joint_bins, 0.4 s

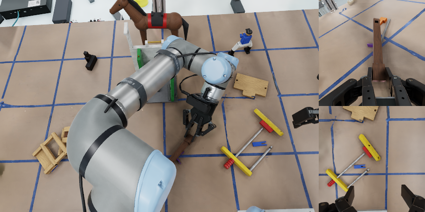R joints 59 -111 126 -106 -89 -31, 356 -427 208, 0 0 -100, 0 -100 0, 87. L joints -127 -149 -51 -123 86 191, 380 -102 27, -68 40 -61, 63 75 -21, 27. Camera 175 -20 791, 40 4 -91, -2 -100 -5

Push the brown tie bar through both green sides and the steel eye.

128 128 128 128 128 128 255 130 135 124 127 126 125 1
